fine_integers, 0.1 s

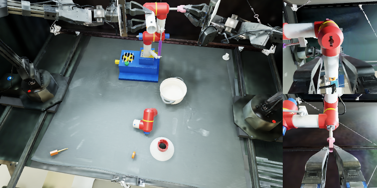R 242 -115 331, 35 94 3, -3 -2 100, 7. L 174 13 335, 18 -98 -1, 0 -1 100, 33. Camera -426 -59 777, 53 9 -84, 15 -99 -2
24204,-11457,33141,3405,19918,20382,709,17448,1267,33455,15785,1406,1466,3284

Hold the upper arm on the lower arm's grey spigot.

24190,-11223,33171,3847,20233,20391,0,17444,1271,33451,15784,1420,1454,0
